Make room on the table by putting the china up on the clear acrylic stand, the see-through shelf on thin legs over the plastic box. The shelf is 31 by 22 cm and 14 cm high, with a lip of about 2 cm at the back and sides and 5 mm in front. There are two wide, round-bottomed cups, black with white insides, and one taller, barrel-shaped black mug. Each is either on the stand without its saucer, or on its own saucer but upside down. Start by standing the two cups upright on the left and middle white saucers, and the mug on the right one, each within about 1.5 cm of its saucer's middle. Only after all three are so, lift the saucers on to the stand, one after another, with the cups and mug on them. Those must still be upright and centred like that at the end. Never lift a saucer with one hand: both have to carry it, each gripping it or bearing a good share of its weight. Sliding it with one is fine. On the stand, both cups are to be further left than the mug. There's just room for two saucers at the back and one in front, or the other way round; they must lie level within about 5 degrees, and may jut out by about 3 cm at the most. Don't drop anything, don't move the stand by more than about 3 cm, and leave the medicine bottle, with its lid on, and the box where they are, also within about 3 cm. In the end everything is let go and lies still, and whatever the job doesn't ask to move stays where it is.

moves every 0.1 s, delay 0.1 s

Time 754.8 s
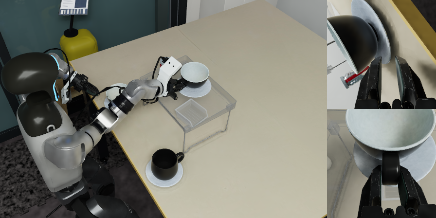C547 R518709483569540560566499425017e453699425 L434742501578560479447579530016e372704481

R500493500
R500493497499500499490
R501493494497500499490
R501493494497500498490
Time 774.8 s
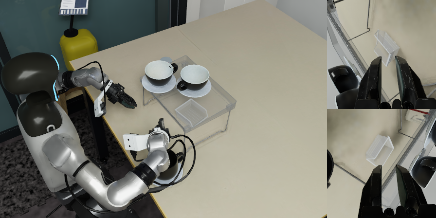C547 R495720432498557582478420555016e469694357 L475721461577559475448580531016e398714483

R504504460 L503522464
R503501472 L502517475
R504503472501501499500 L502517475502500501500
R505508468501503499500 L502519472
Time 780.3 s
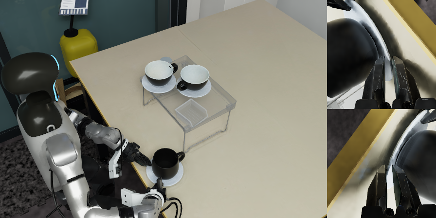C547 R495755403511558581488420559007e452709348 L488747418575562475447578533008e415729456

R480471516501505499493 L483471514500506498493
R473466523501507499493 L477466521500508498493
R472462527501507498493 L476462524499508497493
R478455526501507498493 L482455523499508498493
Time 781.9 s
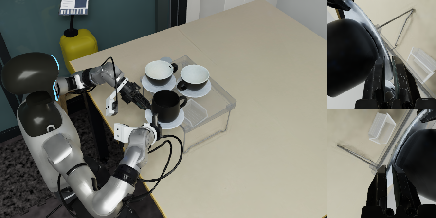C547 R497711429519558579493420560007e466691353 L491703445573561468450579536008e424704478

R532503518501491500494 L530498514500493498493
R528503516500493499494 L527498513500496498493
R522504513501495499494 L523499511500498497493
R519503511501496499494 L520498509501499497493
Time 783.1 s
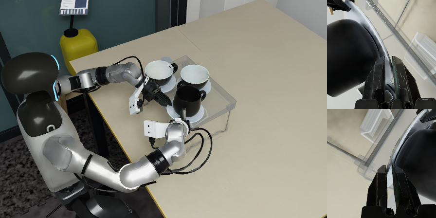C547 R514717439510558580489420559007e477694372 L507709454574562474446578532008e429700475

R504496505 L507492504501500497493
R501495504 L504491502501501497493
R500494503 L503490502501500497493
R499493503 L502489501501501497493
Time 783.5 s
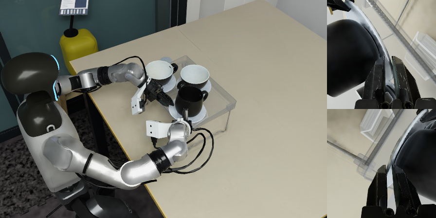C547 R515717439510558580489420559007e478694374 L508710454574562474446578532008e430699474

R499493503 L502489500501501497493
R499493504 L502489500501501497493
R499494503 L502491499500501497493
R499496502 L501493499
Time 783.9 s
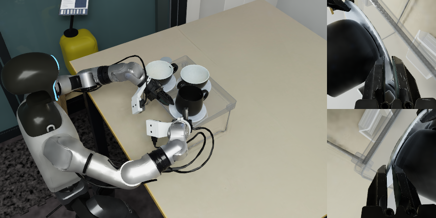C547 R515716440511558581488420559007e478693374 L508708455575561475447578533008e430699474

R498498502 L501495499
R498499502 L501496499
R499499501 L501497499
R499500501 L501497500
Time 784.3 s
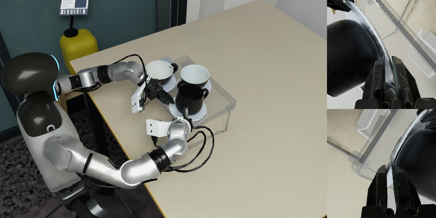C547 R515715440511558581487420559007e478693374 L508708455575561475448579533008e430698474

L501498500
hold
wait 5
R498505500 L500504500
R497510500 L499509500
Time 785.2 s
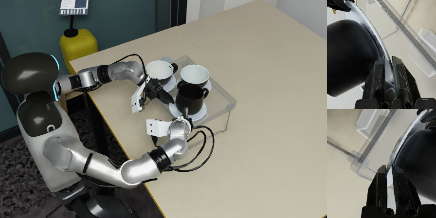C547 R515715440511557581487420558007e478694374 L508708455575561475448579533008e430699475

R497514500 L498513499
R497515499 L498514498
R498511499 L499510498
R498506499 L499505498
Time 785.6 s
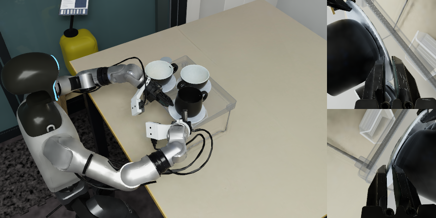C547 R515719440511557582487419558007e477695373 L508711455576560474448579533008e429700475

R498504500499500500514 L499503499501500500514
R498504500499500500510 L499503499500500500509
R501503499499502501506 L499505499501500501506
R509504493498506502500 L497510504501499504500
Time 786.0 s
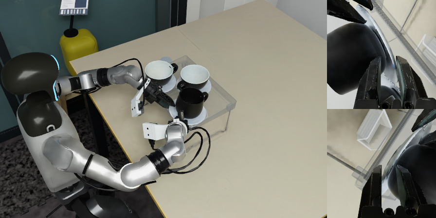C547 R511719442507556583483419556016e477696373 L508709452577557471453581533017e429701474

R509504493498506502500 L497510506501498504500
R507504494499504501500 L498509506501498503500
R504501488499503500500 L492504507
R501498482 L485500508
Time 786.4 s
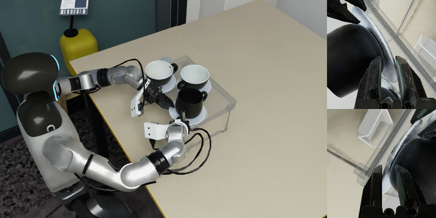C547 R513719440510556583486419556015e477695372 L507711453576559473450580534017e428701475

R496490473 L475490509
R492482469 L469482508
R491476474503498500500 L471481506
R487476481504497499500 L472484501
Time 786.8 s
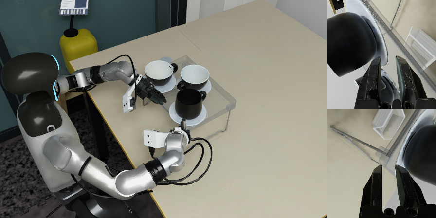C547 R513717428512560579489422561015e474694365 L498707457576560475450579534017e423703479

R485482484504497500500 L474489498
R485484485503497499500 L475492497
R490486493504497499500 L484495497
R492488495504498498500 L487496498
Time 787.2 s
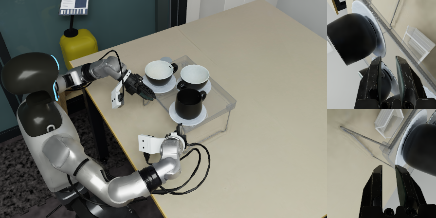C547 R509714422511560580488421561015e471691359 L491703457576559474450580535017e418704482

R492489495503498499500 L488498500
R493488494503499499500 L488499501
R494488496504498499500 L489499500
R494491495503499499500 L490499500
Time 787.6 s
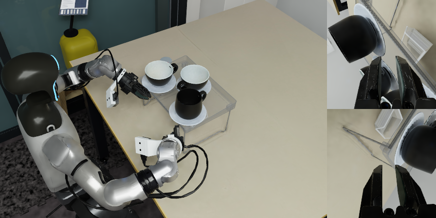C547 R507713419511559580489421560015e469690356 L487702456577559474451580535017e416704483

R494490495503498499500 L491499500
R494489495503499499500 L491500500
R495490497503498499500 L492500501
R496492499503499499500 L495502501e494497504
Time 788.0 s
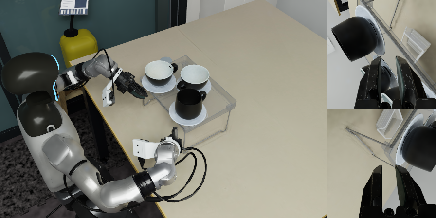C547 R506712416511560580489421561015e468688354 L484701456577559474451580535017e415704484

R498492502503498499500 L497502501e496496503
R499493502503499499500 L499504500
R499493502503499499500 L499502499
R499496501 L500502501
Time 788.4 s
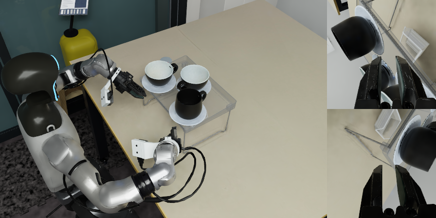C547 R505712416510559580488421560015e468688354 L484701456577559474450580534017e413703485

R500494501 L499502501
R500496501
R500498501
hold
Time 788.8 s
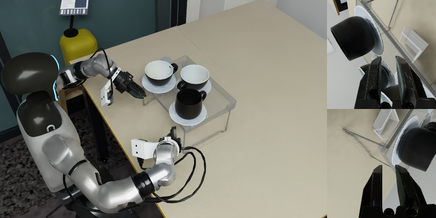C547 R505710417510557581487420558015e468688354 L484701456576559473450580534017e413703485

hold
hold
hold
hold
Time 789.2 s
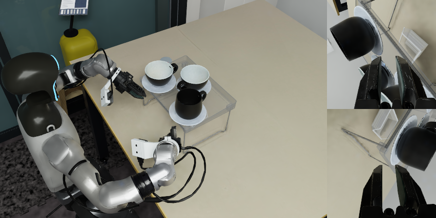C547 R505710417510557582487419558015e468688354 L484701456576559473450580534017e413703485

hold
hold
hold
hold
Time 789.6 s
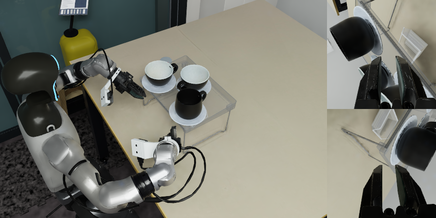C547 R505710417510557582487419558015e468688354 L484702456576559473450580534017e413703485

hold
hold
hold
hold
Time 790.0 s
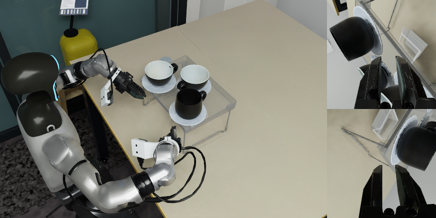C547 R505710417510557582487420558015e468688354 L484702456576559473450580534017e413703485

done
